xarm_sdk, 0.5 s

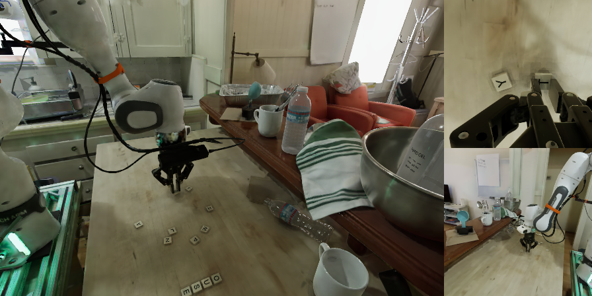R 402 -7 22, 1 0 -100, -100 -9 -1, 17. Camera 283 -593 477, 39 80 -46, 90 -43 3
arm.set_servo_cartesian([402.2, -7.0, 22.0, -179.7, -0.3, -84.8])
arm.set_gripper_position(166)

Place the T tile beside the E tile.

arm.set_servo_cartesian([379.3, -108.7, 48.3, -180.0, 0.2, -87.3])
arm.set_gripper_position(0)
